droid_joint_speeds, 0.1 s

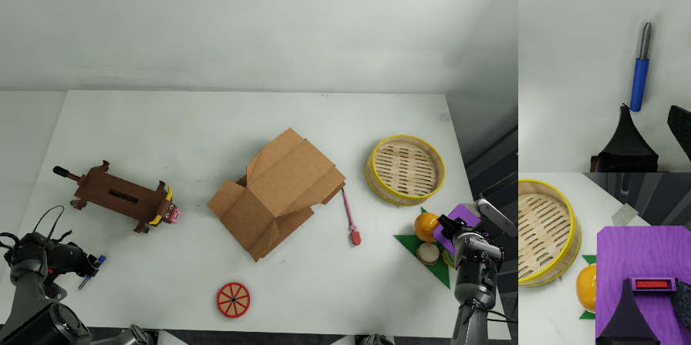R joints -31 76 -51 -15 36 26, 270 -503 162, 40 -42 -81, -74 -67 -2, 39. L joints 44 88 -49 -8 54 -104, 201 458 60, 8 -5 -100, 48 88 -1, 41. Camera 62 -21 943, 42 2 -91, 2 -100 -2

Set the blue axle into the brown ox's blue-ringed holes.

[-0.02, 0.03, 0.04, -0.01, -0.07, 0.00, 1.00, 0.00, 0.00, 0.00, 0.00, 0.00, 0.00, 0.60]
